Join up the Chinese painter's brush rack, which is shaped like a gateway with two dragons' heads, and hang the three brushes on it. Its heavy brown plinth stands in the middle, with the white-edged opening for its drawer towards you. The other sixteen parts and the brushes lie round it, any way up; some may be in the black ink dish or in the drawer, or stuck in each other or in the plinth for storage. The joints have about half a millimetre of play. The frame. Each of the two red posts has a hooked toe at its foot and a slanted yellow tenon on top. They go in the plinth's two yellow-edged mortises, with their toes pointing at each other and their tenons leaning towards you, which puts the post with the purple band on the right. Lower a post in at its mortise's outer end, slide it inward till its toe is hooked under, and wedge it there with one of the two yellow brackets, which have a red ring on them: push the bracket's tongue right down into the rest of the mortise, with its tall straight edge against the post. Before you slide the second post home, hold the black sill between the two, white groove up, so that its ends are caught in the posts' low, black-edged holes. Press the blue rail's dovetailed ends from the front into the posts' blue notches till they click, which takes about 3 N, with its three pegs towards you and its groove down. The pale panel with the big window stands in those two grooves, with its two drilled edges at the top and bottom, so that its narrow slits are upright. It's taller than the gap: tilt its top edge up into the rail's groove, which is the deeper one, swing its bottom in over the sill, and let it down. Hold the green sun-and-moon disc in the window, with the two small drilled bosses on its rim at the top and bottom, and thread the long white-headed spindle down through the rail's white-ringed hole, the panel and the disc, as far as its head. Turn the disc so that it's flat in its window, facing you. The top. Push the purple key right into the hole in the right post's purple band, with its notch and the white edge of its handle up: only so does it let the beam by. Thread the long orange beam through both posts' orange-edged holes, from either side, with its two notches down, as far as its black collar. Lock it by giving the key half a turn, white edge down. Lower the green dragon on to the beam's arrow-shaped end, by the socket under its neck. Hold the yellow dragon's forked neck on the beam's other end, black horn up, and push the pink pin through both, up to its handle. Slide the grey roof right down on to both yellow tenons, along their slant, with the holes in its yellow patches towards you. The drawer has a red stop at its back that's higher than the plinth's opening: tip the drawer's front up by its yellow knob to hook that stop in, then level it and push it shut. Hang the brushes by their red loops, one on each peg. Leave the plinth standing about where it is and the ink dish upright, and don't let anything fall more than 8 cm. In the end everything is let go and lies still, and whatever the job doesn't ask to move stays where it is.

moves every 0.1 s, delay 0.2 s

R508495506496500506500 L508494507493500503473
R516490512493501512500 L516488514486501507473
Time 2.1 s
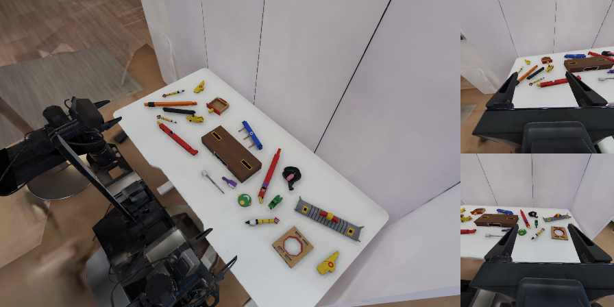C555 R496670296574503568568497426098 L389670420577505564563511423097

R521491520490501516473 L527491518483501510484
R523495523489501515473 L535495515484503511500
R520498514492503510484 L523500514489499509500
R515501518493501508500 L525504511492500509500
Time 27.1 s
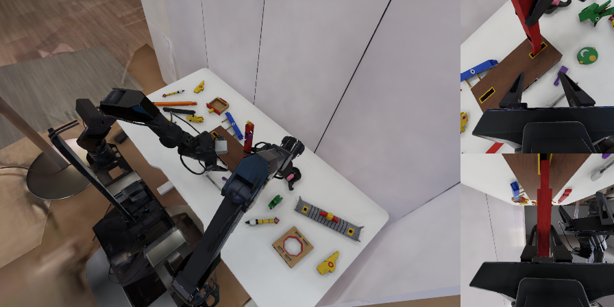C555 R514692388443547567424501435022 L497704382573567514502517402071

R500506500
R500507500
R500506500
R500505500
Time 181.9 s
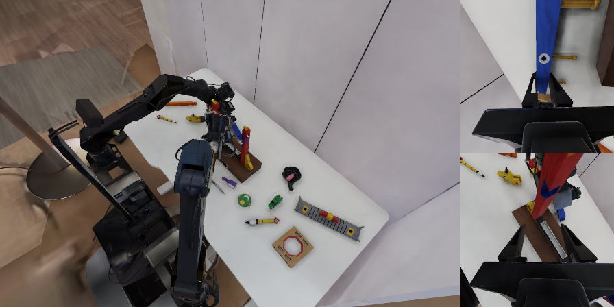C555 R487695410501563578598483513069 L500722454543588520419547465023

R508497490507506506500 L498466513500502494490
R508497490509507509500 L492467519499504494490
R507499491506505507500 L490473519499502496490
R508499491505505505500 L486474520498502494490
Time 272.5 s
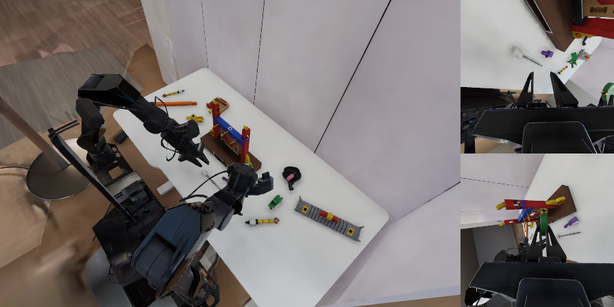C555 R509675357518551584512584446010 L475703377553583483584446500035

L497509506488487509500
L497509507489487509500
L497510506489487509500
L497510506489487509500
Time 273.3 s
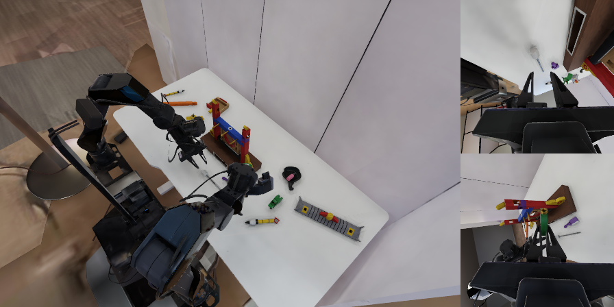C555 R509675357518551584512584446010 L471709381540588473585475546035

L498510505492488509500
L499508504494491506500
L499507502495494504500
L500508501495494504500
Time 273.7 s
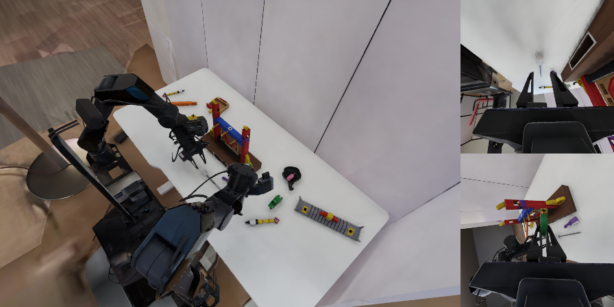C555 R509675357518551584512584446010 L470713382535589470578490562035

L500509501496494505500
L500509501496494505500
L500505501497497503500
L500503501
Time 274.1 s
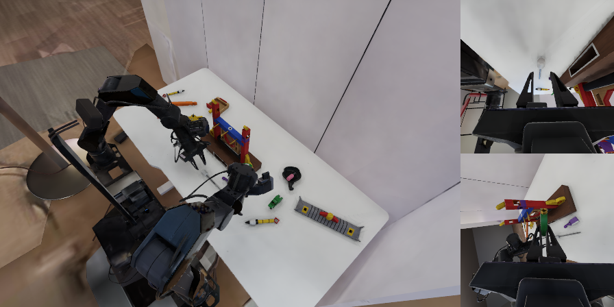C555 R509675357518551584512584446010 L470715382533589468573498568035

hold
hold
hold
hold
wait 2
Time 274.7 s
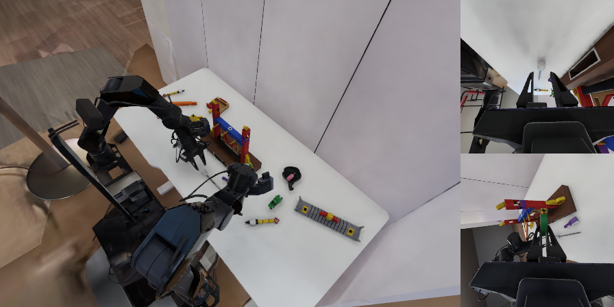C555 R509675357518551584512584446010 L470716383532589467573500569035

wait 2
L502506498
L504512496500501500500
L505514495
L504512495
L504508495
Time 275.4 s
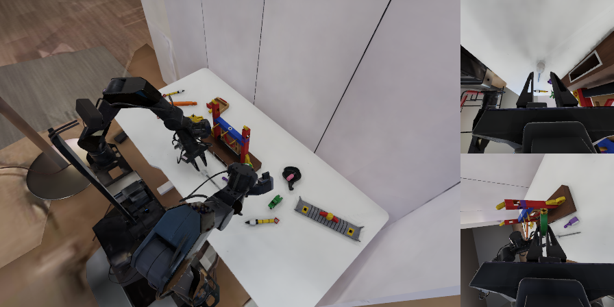C555 R509675357518551584512584446010 L471719383531589467573500569035

L503507495
L503507496
L503507496
L503507496
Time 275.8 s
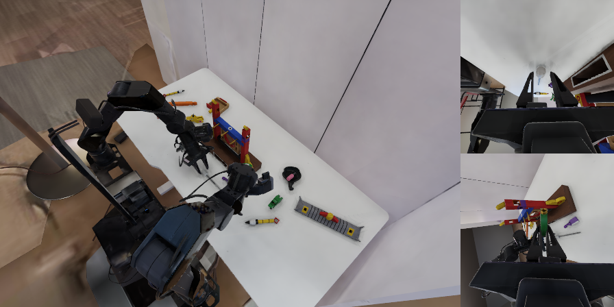C555 R509675357518551584512584446010 L472722381531589466573500568035

L502505497
L501503498501500499465
L501501499501500499465
L500500498501500500478
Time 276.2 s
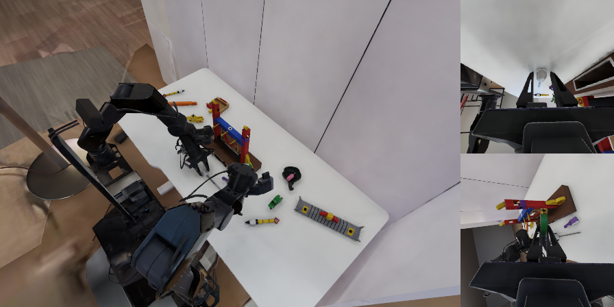C555 R509675357518551584512584446010 L473724380532588466573500568022

L499500499501500501482
L499501499501500500482
L499501499501500500482
hold
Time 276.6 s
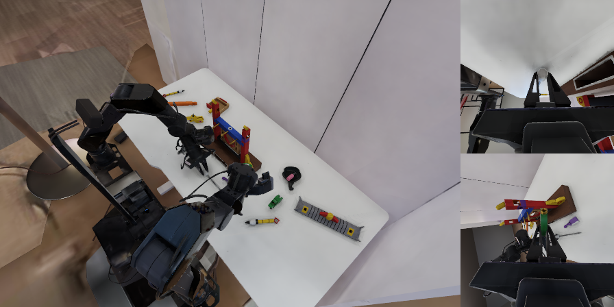C555 R509675357518551584512584446010 L473724380532589466573499568019

hold
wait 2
L500486501501501500490
L501471502502502499490
L507462504507506497490
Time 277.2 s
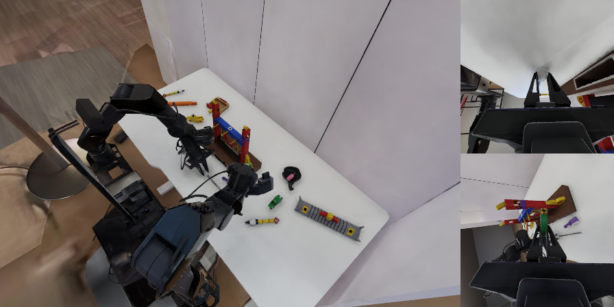C555 R509675357518551584512584446010 L472724380531589467573500568019

L514460506511511494490
L514464506513513494490
L513468506513513495490
L513470505513513495490
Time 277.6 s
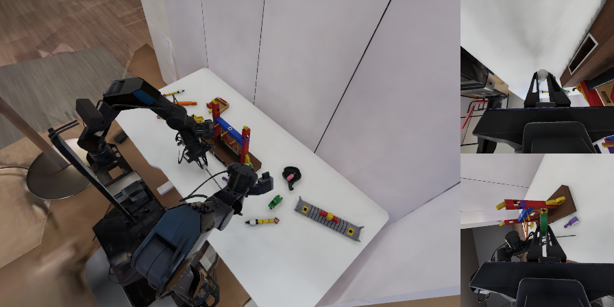C555 R509675357518551584512584446010 L474711383529593477581489558019

L513472506513513495490
L512473506513513495490
L512474506513512495490
L512474505513512495490
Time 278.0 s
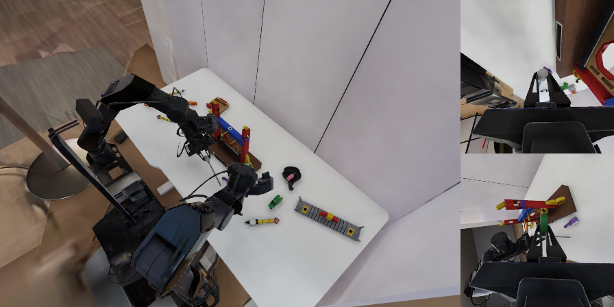C555 R509675357518551584512584446010 L477702386530595490589476538019

L512474505512513496490
L512475506512513496490
L512476507513513495490
R496497502498501496491 L512476506513513495490
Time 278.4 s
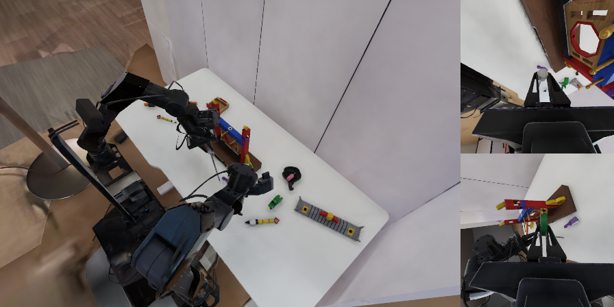C555 R509675357518551584512584446010 L481692389533594502593467517019

R492495504497501492491 L512476505513512496490
R485498512495500487491 L512476506513512496490
R482503517493500484491 L511477506513513496490
R478507521492500483491 L511477506513513496490
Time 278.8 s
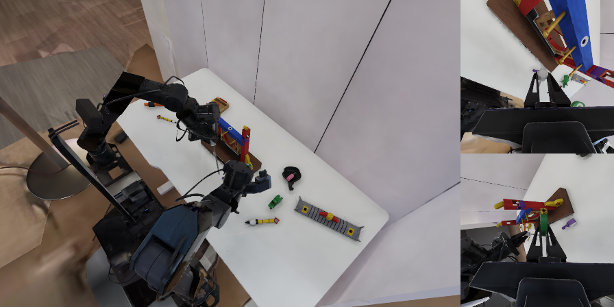C555 R508675358527553580518579441010 L484683392538591514592462493019

R478510522492500484491 L511477506513512495490
R478512522492500484491 L512477506513512495490
R479513522492500484491 L511475506513513495490
R479514523491500484491 L511474506513513495490
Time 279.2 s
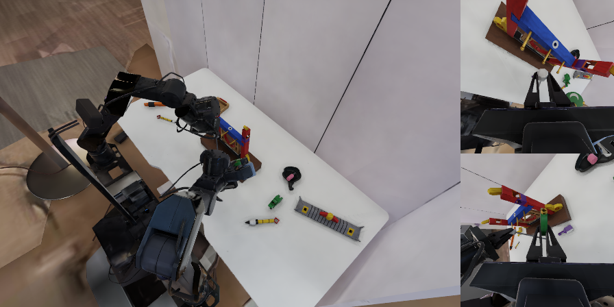C555 R502678365542553573534566432010 L488676395545586524588463469019

R479515523491500483491 L510475507513512495490
R480515523492500483491 L510475507513512495490
R480516523492501484491 L510476508513512495490
R481516523491501484491 L510477509512512495490
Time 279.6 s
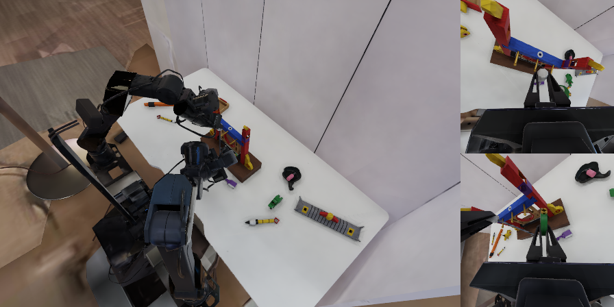C555 R496682373557550566546547425010 L491667398553579531578468447019

R481517524490501483491 L509477510513512496490
R482517524491501483491 L508478510513511496490
R483517524491501483491 L509478510513511495490
R486516522492501485491 L508480509512511496490
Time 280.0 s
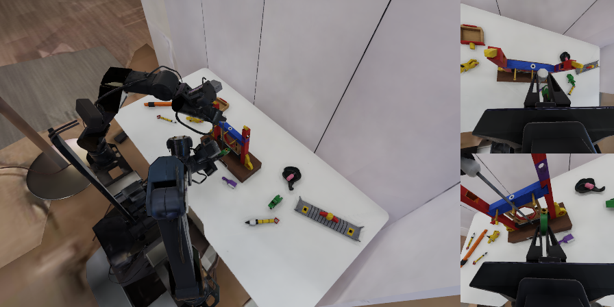C555 R490688381570542558552526419010 L495659400563570535566477428019

R488514520494501488491 L506483508509509496490
R491511517495501490491 L505486507507507497490
R494507511497501494491 L503491505504504498490
R497504509498501496491 L504492504504504498490
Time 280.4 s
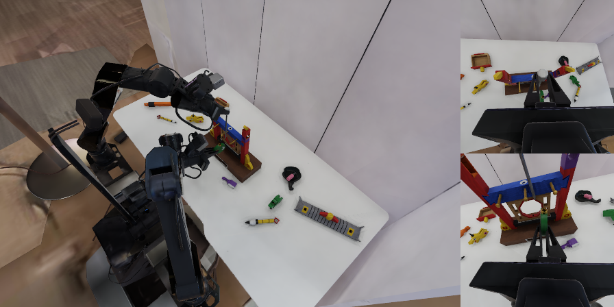C555 R486693389578533553554508416010 L497653403570562536555486417019

R500503508498501495491 L504491504505505498490
R500502509499501496491 L504491504505505497490
R500504508499501497491 L503491504504505497490
R501504507498500496491 L503492503504505498490
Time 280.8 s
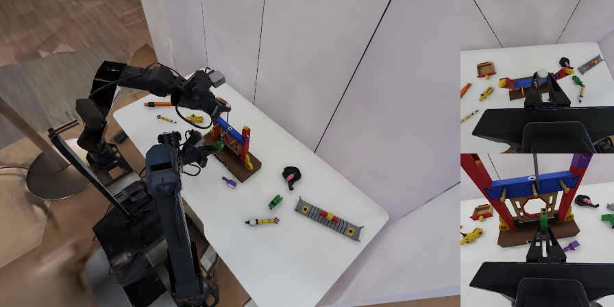C555 R486694392580530552553503415010 L499651404573558536550491414019

R501502505 L502493503503503499490
R501501502 L504495504504505498490
L505496505507507497490
L503497505505504498490
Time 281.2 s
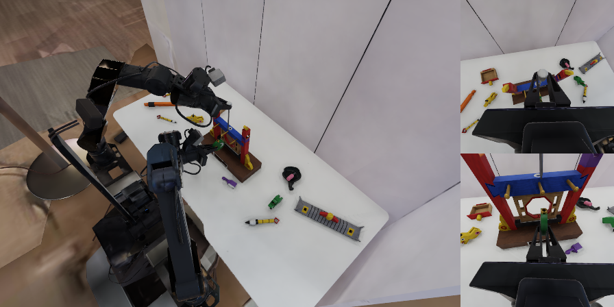C555 R486695394581529552554500416010 L500650404576555534544496410019

L501498503
L501497501
L501497501
L501497501
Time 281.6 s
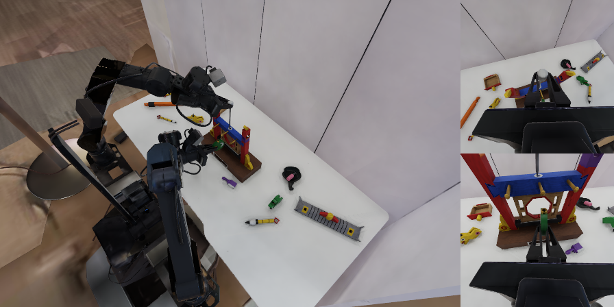C555 R486695394581528551554500416010 L500650405577553535541500409019

L501497501
L501497501
L500498501
hold
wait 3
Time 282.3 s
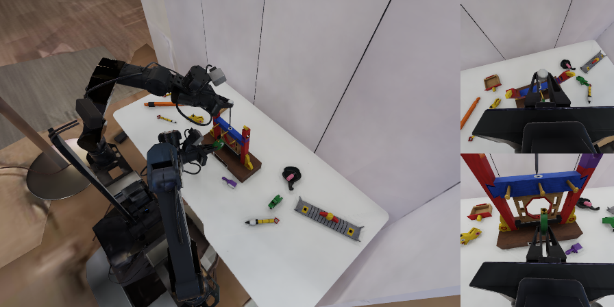C555 R486695394581528551554500416010 L500649406578553534541499409018

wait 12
L500500499
L500501499500500498490
L500501498
L499502498501501498490
L500503498
L499505499
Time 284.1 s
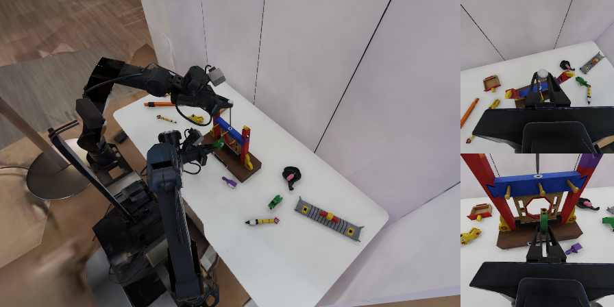C555 R486695394581528551554500416010 L500649406579551534540499408018

L500506499
L500507500
L500506500
L500505499
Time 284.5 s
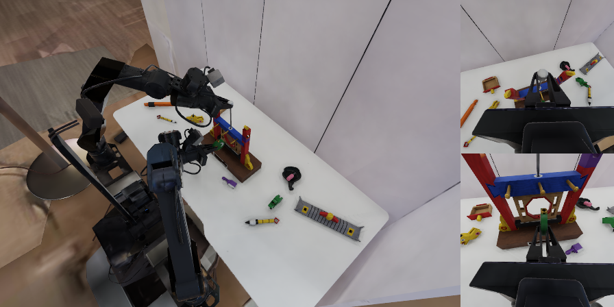C555 R486695394581528551554500416010 L500650406580549534540498408018

L500504499
L500504499
L500504500
L500504500
L500504500
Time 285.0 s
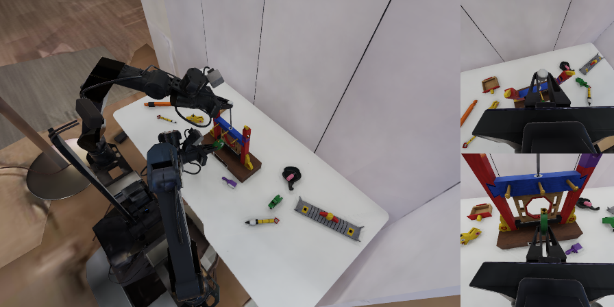C555 R486695394581528551554500416010 L500650406580549534540498408018

L500503500
L500503500
L500503500
L500503500
L501502499
L501497500
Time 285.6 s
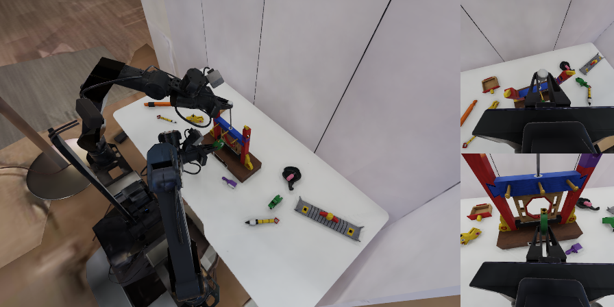C555 R486695394581528551554500416010 L500652406580550534540499408018

L500494500
L500495500
L500497500
L500497500
L500497500
L500497500
L500498500
hold
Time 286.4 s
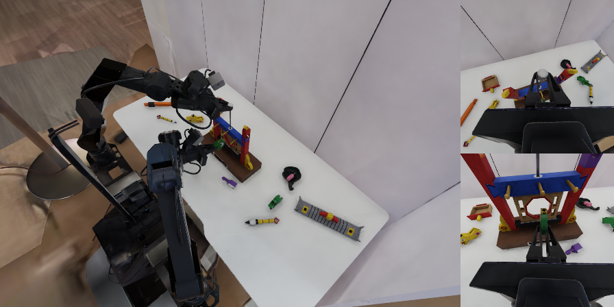C555 R486695394581528551554500416010 L500652406579551534540499408018

hold
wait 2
L501504499500500502490
L502508499
L502510499
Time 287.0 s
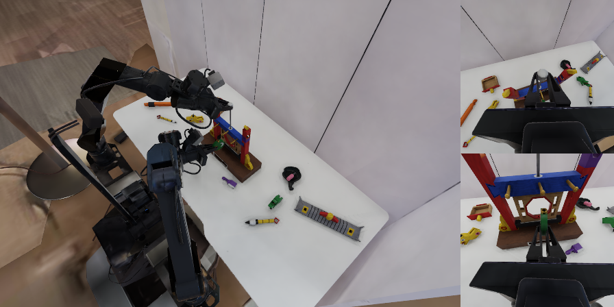C555 R486695394581528551554500416010 L500652406579550534540499408018

L501513499
L500513500
L500512500
L499512500
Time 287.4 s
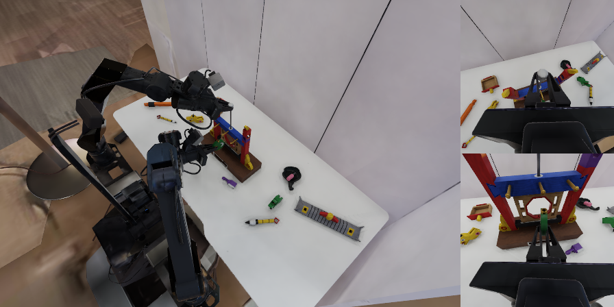C555 R486695394581528551554500416010 L500653406580550534540499408018

L499511500
L499508500
L500505500
L500504500
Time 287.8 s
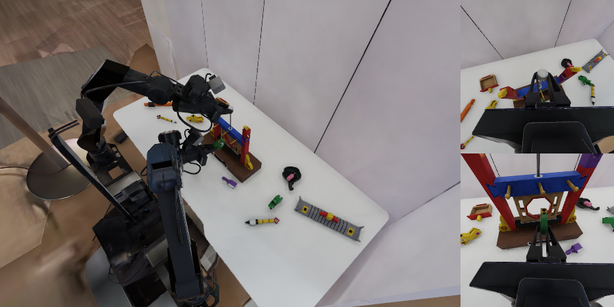C555 R486695394581528551554500416010 L500656406579551534540499408018

L500504500
L500503500
L500502500
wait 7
R505504503503501497491
R511509507506501494491
R514516507506501493491
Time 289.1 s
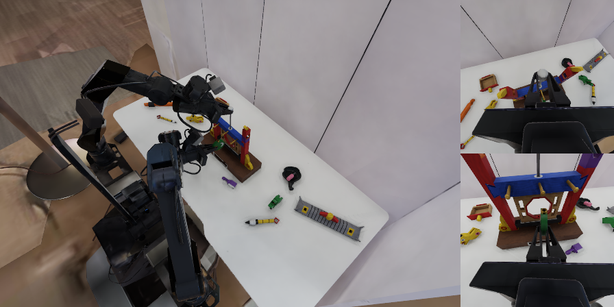C555 R486694395581526552554502416010 L500657406579551534540499408018

R515517504505502493491
R511512503504502495491
R508507504502501498491
R507503505
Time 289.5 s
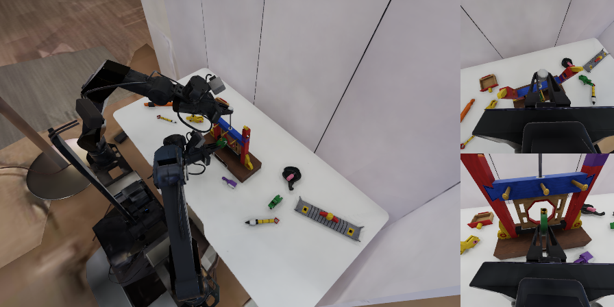C555 R490699398584514553553503415010 L500657406579551534540499408018

R507499506
R505499504
R505500503501500499491
R506500504
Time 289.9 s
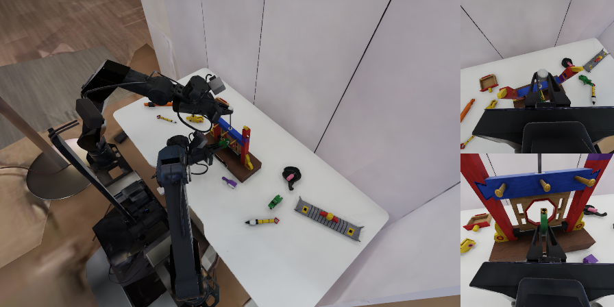C555 R492699400584513552552504415010 L500657406579551534540499408018

R507502505
R505501503
R503500502
hold
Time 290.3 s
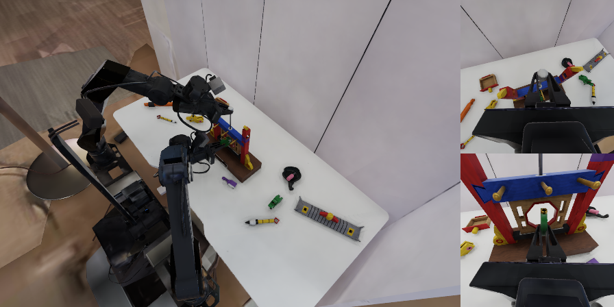C555 R494699401584512553552504415010 L500657406579551534540499408018

hold
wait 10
R502500501
R503500503
R505500503
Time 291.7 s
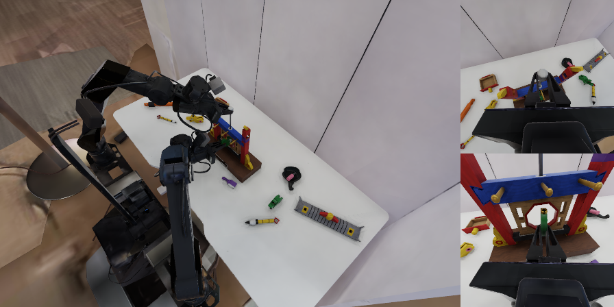C555 R494699401584512553553504415010 L500657406579551534540499408018

R505500503501500499491
R505500503
R505501503
R503501503
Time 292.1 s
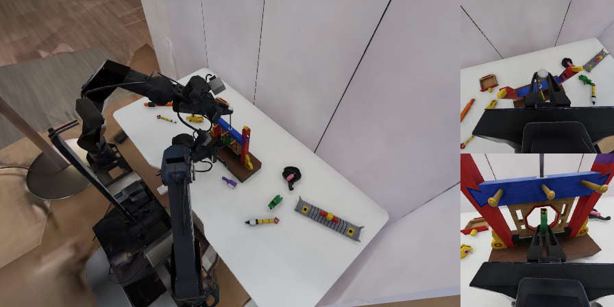C555 R496699403584511553553503415010 L500657406579551534540499408018

R501501502
R500502501
R500502500
R500501500
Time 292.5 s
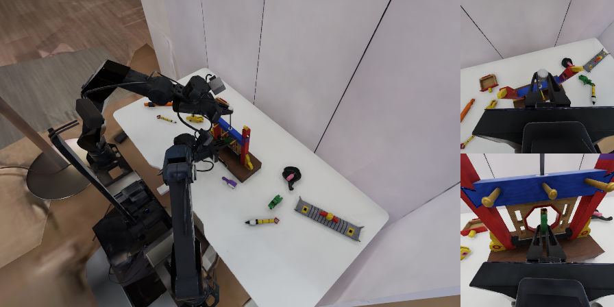C555 R497699403584511553553504415010 L500657406579551534540499408018

R500500500499500502491
R501500500
R501500501498499502491
R501500500498500502491
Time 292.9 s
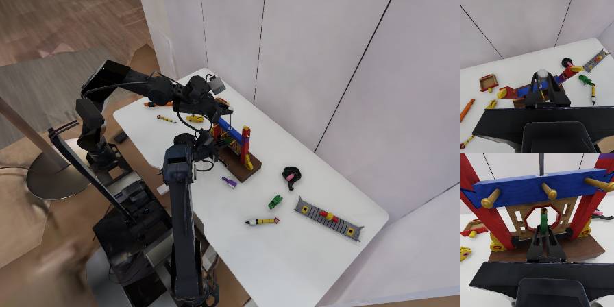C555 R497699404584512553553504415010 L500657406579551534540499408018

R501500500497500502491
hold
R501500501498500502491
R501500501498500503491
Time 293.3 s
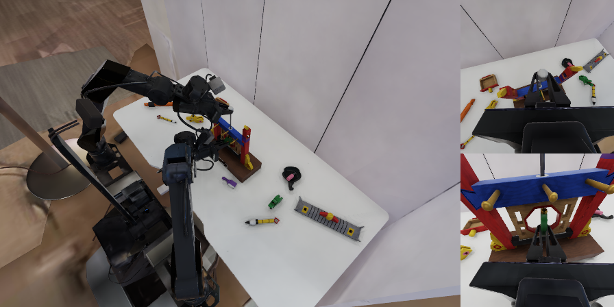C555 R497699404584515552552504415010 L500657406579551534540499408018

R501500501498499502491
R501500500498499502491
hold
R501501500498500502491
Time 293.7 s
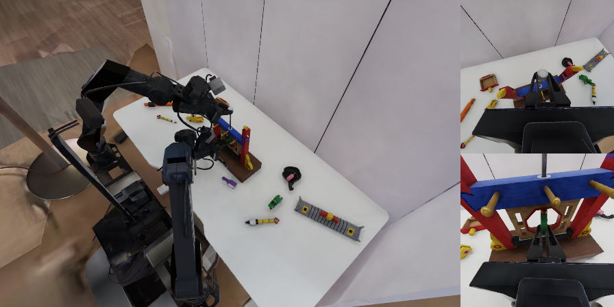C555 R497699404583519552553503415010 L500657406579551534540499408018

R501500500498500502491
R500500500498500502491
R500499500498500502491
R500499500498500502491
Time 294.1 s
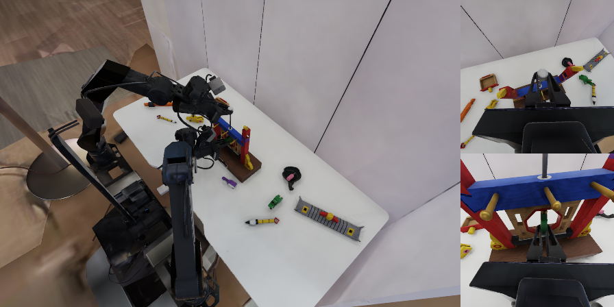C555 R497699404582522552553502415010 L500657406579551534540499408018

R500500500498500502491
R500500500498500502491
R501500500498500502491
R501500500498500502491
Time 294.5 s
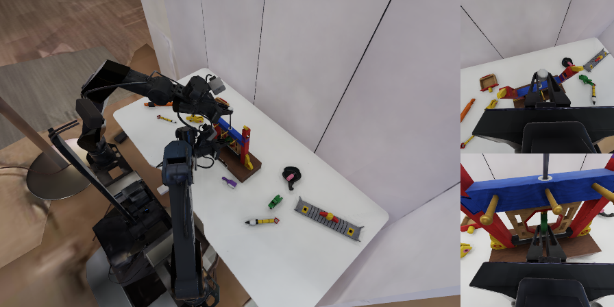C555 R497699404582526551553501415010 L500657406579551534540499408018

R500500500498500502491
hold
hold
hold
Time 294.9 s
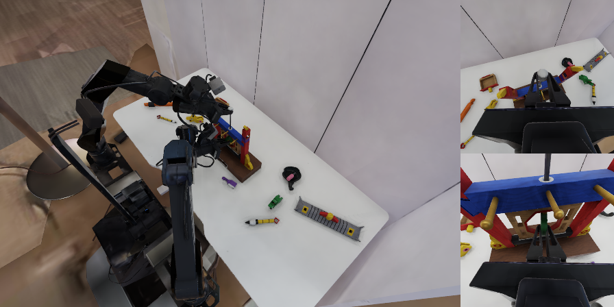C555 R498699404581529550553501415010 L500657406579551534540499408018

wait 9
L500501500
L500502499501501499490
L500502499
L500504499501502500490
L500505499
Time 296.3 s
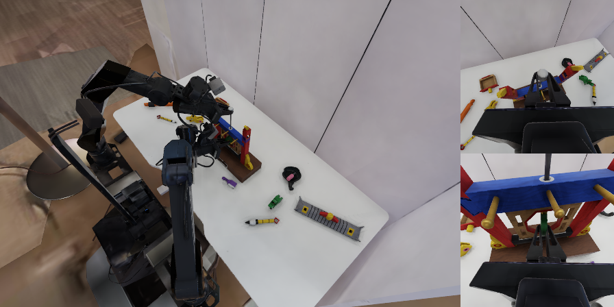C555 R498699404581529551553501415010 L500658406579550534540500408018

L500507499
L500509499
L500510500
L500506500
